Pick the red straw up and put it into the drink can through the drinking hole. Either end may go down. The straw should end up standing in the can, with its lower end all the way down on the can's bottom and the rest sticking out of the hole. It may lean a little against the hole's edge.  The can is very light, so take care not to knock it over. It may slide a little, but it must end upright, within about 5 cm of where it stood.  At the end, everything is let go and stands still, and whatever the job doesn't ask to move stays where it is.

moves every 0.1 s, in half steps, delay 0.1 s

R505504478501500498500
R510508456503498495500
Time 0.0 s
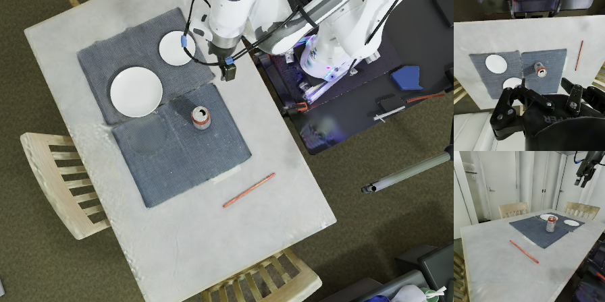C582 R493776350488598486542492409088e611686400

R516514430504498493500
R518518411506500490500
R516520404507500488500
R511520401509502486500
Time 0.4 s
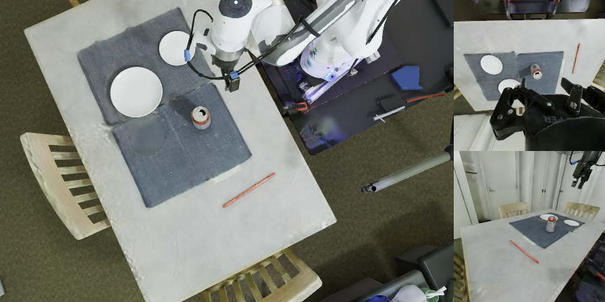C582 R497779342491599488544493410088e608685398

R506520400510502483500
R506522400510502483500
R506524400512500481490
R508526399513500478490
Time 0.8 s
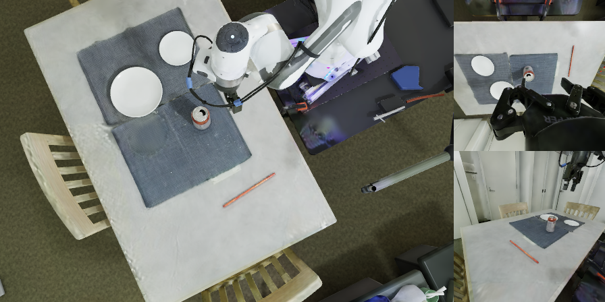C582 R500783328497600492545495411087e600683393

R508526399513500478492
R508528399513500476494
R508530399513500476494
R509530401515500476495
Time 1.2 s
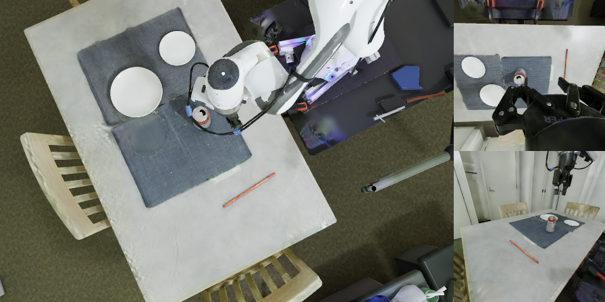C582 R502788315506600498547496412075e589681384

R507532402515500476494
R506534400515500476494
R506536400515500476495
R508540399517500475494
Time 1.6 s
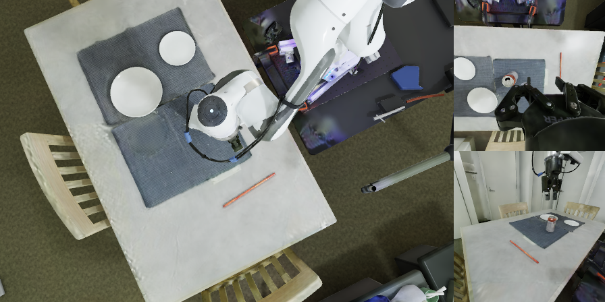C582 R505793302515599505549497413066e577683374

R508542399517500475494
R509542401517500475500
R507546404515500478494
R508548405515500478494
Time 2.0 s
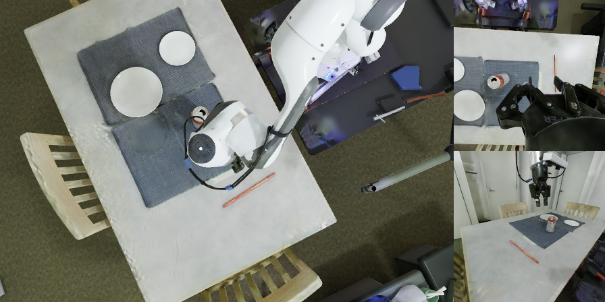C582 R507801289525596513551498414059e565688362

R508548405515502478500
R509552409515502478495
R509556409515502478495
R509558411514500480495
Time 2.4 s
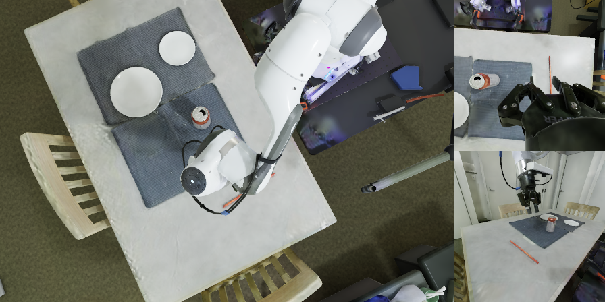C582 R510809278534592520553499415050e555697351

R511564417514500480500
R512568421514502482500
R513570425512502483500
R511574436513502485500
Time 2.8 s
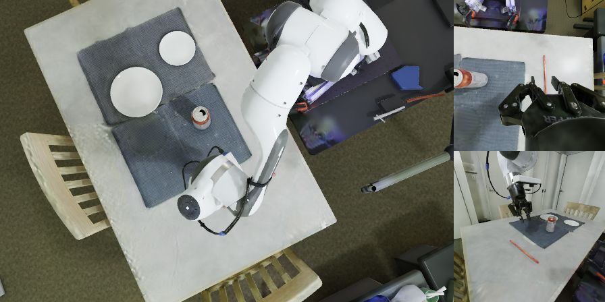C582 R513820268541588526554499416048e547708340

R510570446511502487500
R508562457510504489500
R508550463508504492500
R504532472506504492500
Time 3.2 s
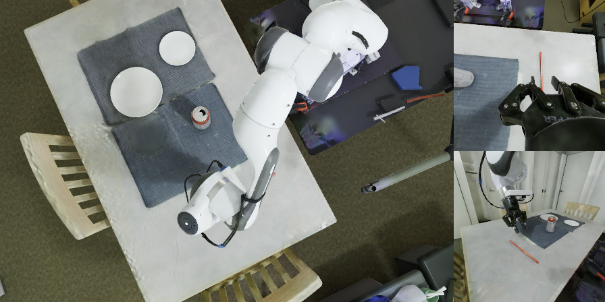C582 R515832262545584530555500417048e542720332

R503522479505504495500
R502516483503504497500
R505512486
R505512488
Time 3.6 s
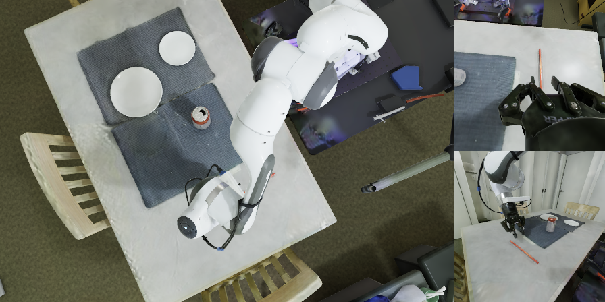C582 R516838260547583531556499417048e541726329

R505512486
R503512487
R503514485
R501514485
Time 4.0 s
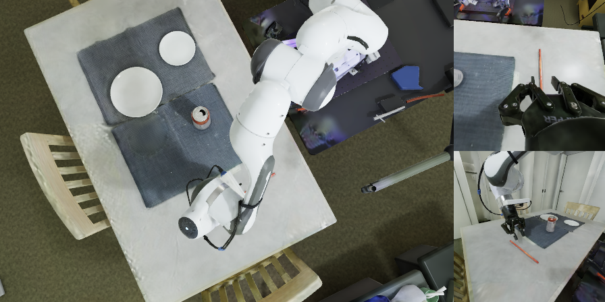C582 R517840261548582532556500417048e540727329

R498510484
R496506483
R496502483
R496500483
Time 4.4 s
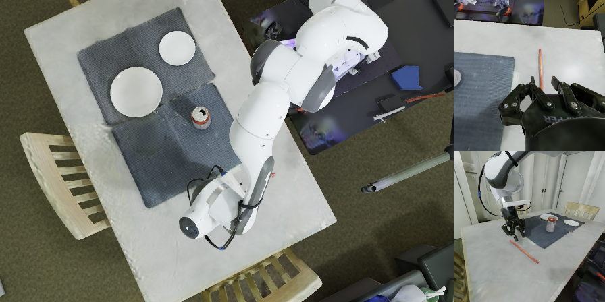C582 R517841261548581532556500417048e540728328

R496498483
R496498483
R497500486
R500500490
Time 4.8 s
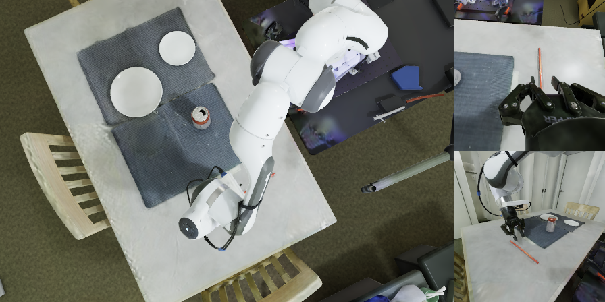C582 R517841260548582532555500417048e540728328

R501502494
hold
hold
hold
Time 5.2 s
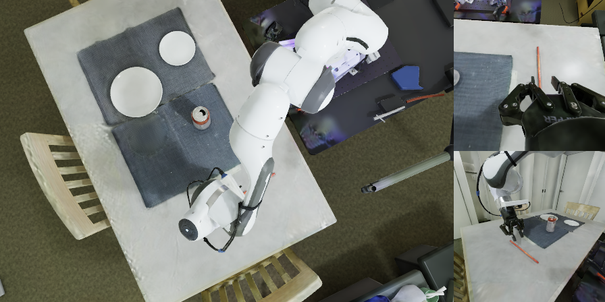C582 R516841259548582531554500416048e540729327

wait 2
R502522500
R502542500
R504546499
R504550501
R504544501
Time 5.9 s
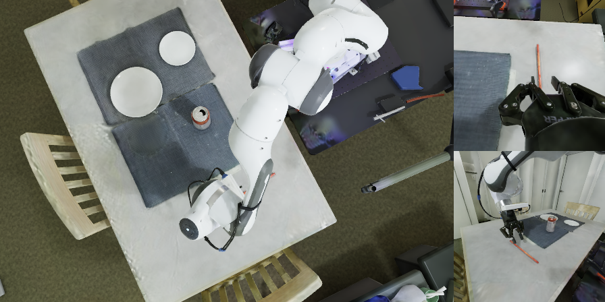C582 R517846259548582531554500416048e540731327

R502538500
R500530500
R500524500
R500520502
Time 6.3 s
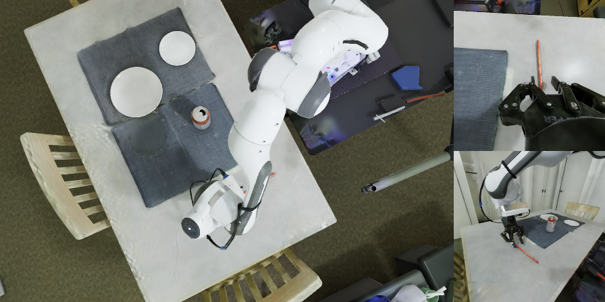C582 R518852259549582531553500415048e539734326

R500518502
R499514502
R499512504
R499512504
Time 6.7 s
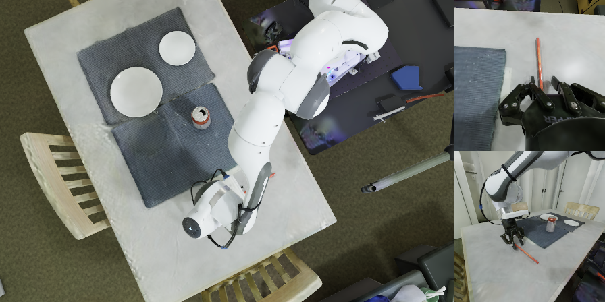C582 R518854259549582531553500415048e539736325

R497510505
R497508505
R497506505500498500491
R497504505500498500491
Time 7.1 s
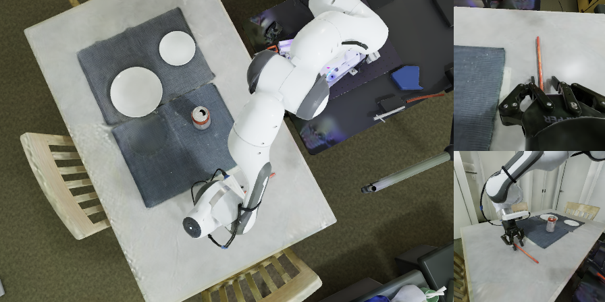C582 R519855259549582530553500415047e539736325

R497504503500498500484
R497504505500498500492
R499504504500498500463
R501506504500496500470
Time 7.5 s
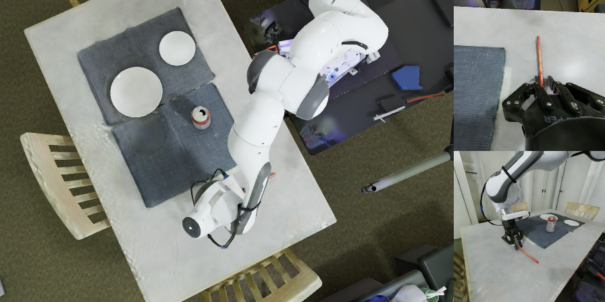C582 R518855259549582530553500415028e539736325

R501506504500496500473
R501506504500496500483
R499506504500498500492
R499506504500498500493
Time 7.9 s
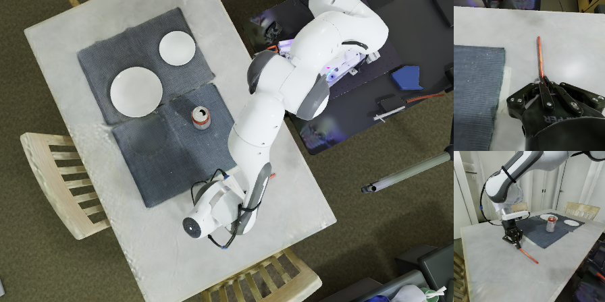C582 R518855259549582531553500415007e539736325

R499506504500498500493
R499506504
R499506504
R499506504
R499506504
R499506504
R499506504
R499506504
R499506504
R499506504
R499506504
R499506504
R499506504
R499506504
R499506504
R499506504
R499506504
R499506504
R498482507
R498458507500500502493
R492414516502508516493
R487372524505516530493
R486348536508526539493
R491340549509530547493
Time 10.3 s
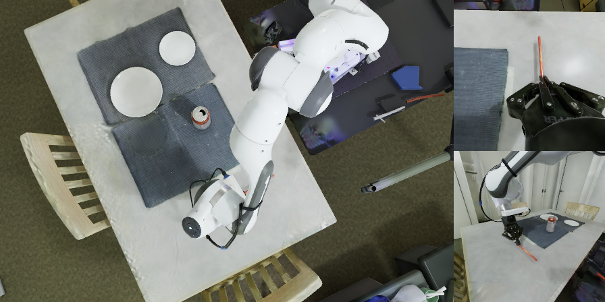C582 R516848258544585529550503414007e541730327

R493354565510532549493
R495372573510534551493
R497390579508534551493
R495400580508534551493
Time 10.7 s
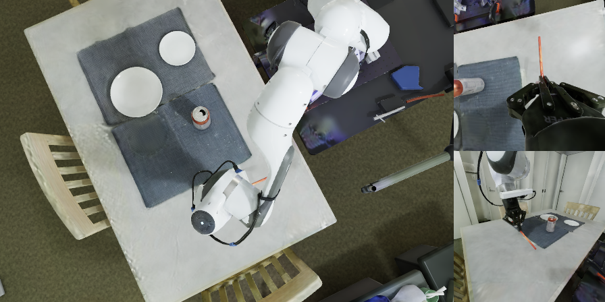C582 R511829262528592527535516408007e550711334

R495408580508534550493
R494412578508534550493
R492416576506534550493
R492418576506534550493
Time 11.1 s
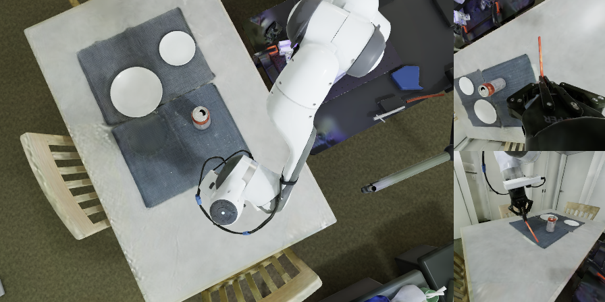C582 R508817269509596528515526405007e560699342

R490420577504536550493
R488424577504536549493
R488426577504534549493
R486428578504534549493
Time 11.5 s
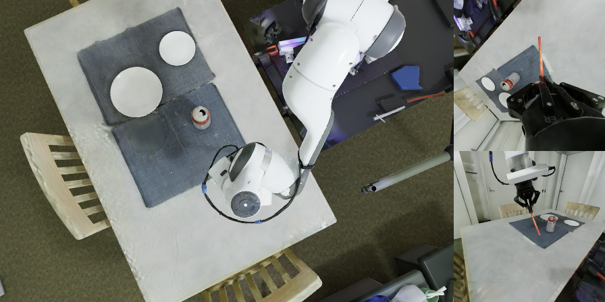C582 R504806277490594531493531405007e567692350

R484432578504534550493
R484432580504534550493
R483432584506534548493
R483432591506534548493
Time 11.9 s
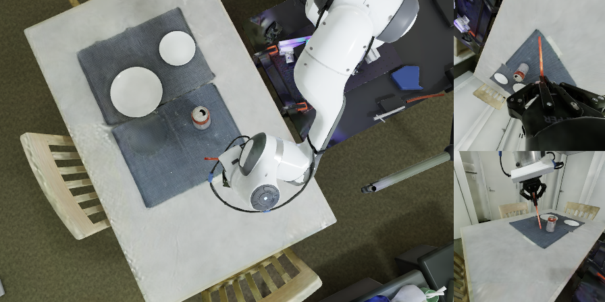C582 R499798285473589536471528408007e572688356

R480432593506534548493
R479432598506534550493
R475434601506534550493
R474438603506534548493
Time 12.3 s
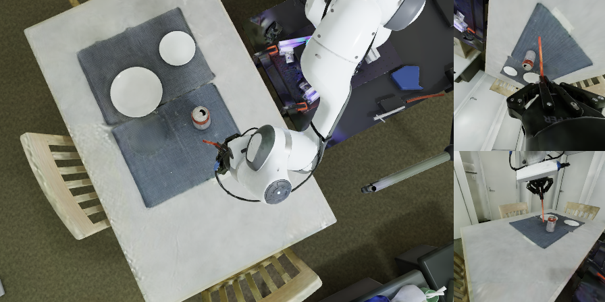C582 R494790296459580544451521415007e575686361

R485452582505526536493
R483458584504524534493
R479458590505524536493
R478462588504522534493
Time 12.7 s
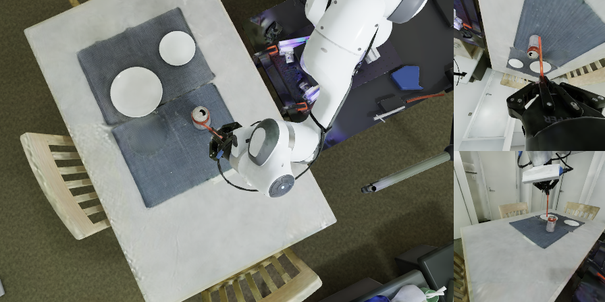C582 R489784306451571551438513423007e576684365

R476474594504520532493
R474484595503518528493
R475492592502516526493
R479492583501514522493
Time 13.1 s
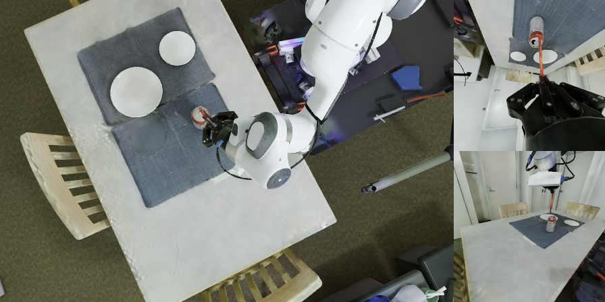C582 R484783316447562557430506429007e576684367

R489490564500510516493
R495498548499506513493
R499504537498504509493
R501508531498502507493
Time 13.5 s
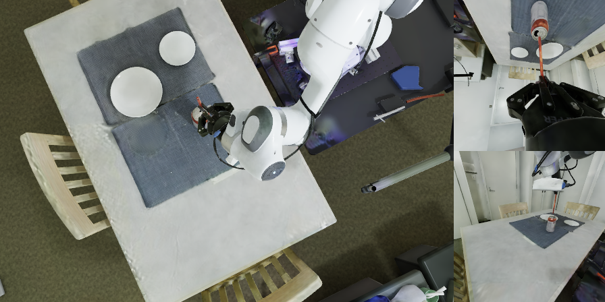C582 R481784323446558561426503432007e576684368

R500510525497502505493
R497512521497500505493
R495512522497500505493
R495514520497500505493
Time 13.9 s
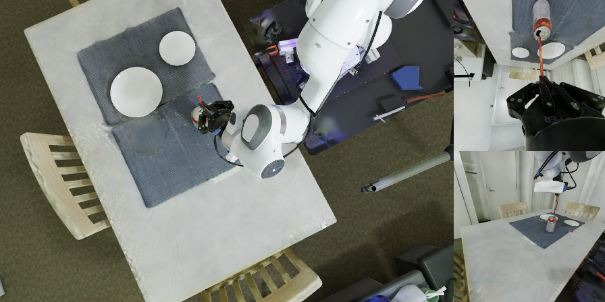C582 R481786325446558561426502433007e576684368

R495516520
R496510515
R495506514
R497502511
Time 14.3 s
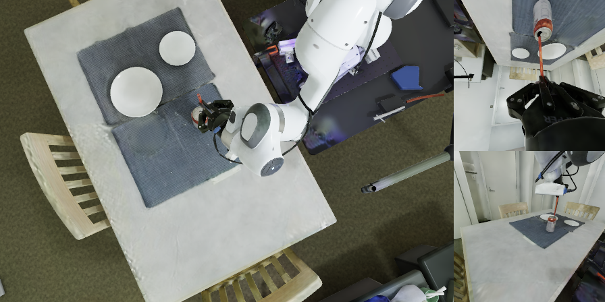C582 R481788326446558561426502433007e575684368

R497500511
R497498511
R497498511
R498498511
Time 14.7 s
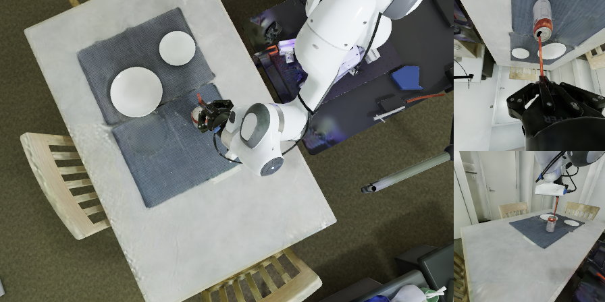C582 R481788327446558561426502433007e575684368

R501496506
R503496503
R504494501
R504494501
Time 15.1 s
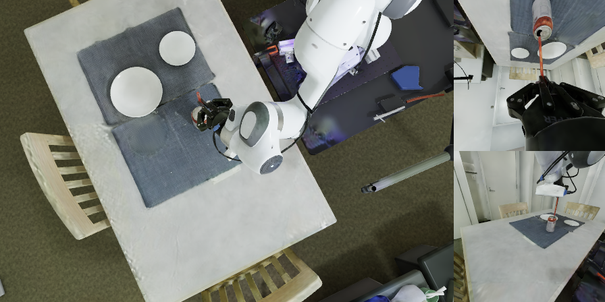C582 R480789328445557561426500433007e575684368

R502496501
hold
hold
hold
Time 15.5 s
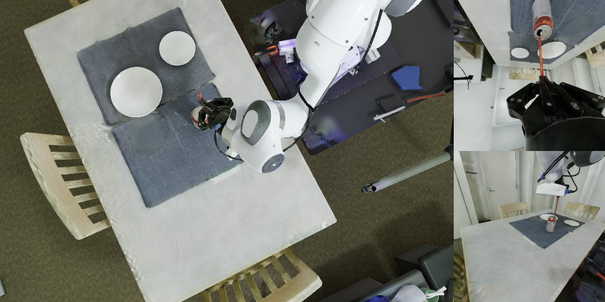C582 R481788328445557561426500433007e576684369

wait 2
R498506499
R498512499
R498516499
R498520499
R498522499
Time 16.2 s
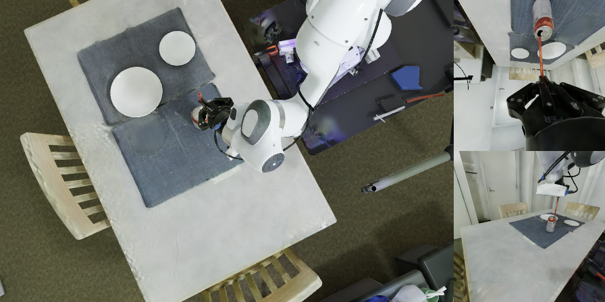C582 R481789328445558560426500433007e576684369

R497522497
R495522497
R495522497
R495524497
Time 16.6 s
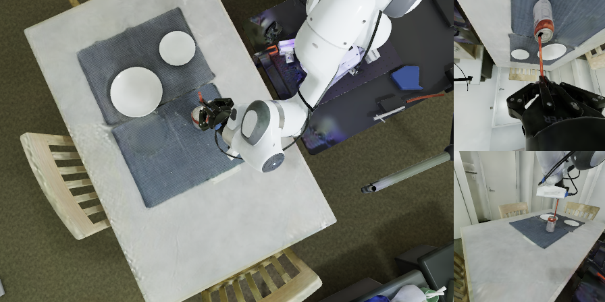C582 R481791328445558560426500432007e575684368

R495524497
R495528497
R495532497
R495546497
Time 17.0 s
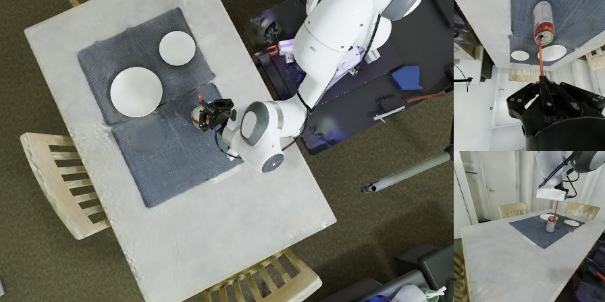C582 R481794328445558560426500432007e574684367

R495558497
R495574497
R493582498
R493566498
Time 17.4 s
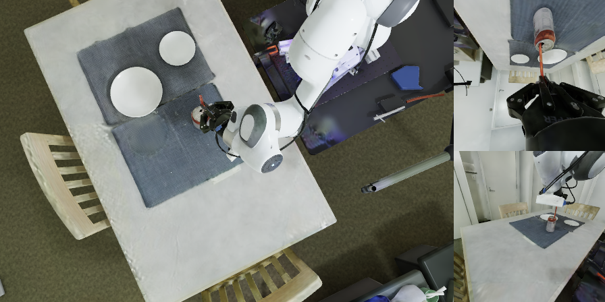C582 R481801328445558560426500432007e572686363

R493560498
R491552496
R491548496
R491544496
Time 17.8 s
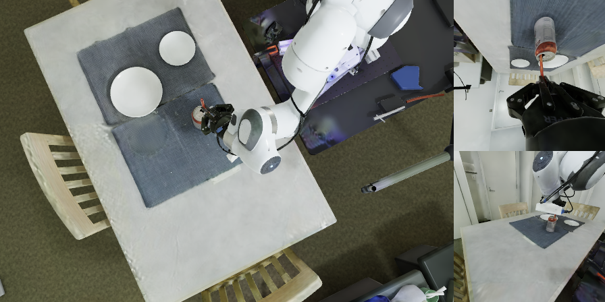C582 R482810328445558560426500432007e569688359

R491538496
R488532495
R488528495
R488526493
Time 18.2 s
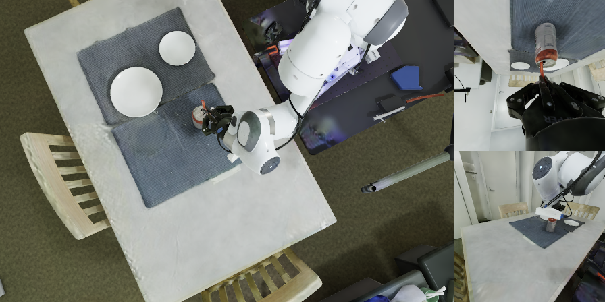C582 R482815329445558560426500432007e567689356

R486524493
R486524493
R486518493
R486512493
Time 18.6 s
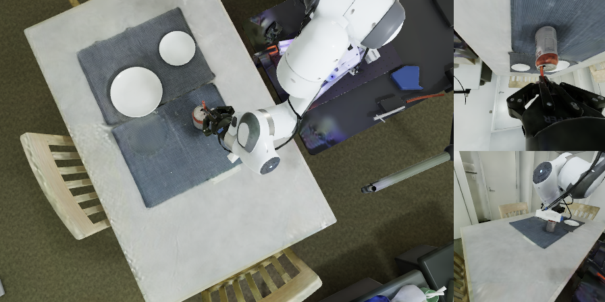C582 R482818329445558560426500432007e566690354

R484508492
R484506492
R484506492
R486506491
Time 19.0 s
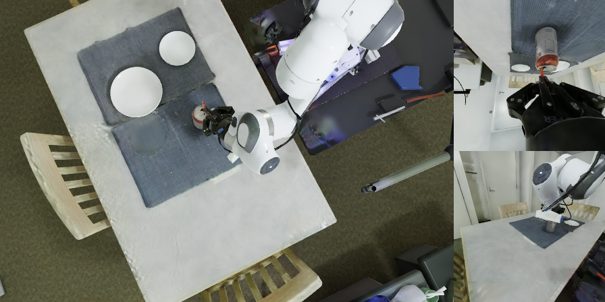C582 R482818329445558560426500432007e566691354

R486506493
R491504496
R496502499
hold
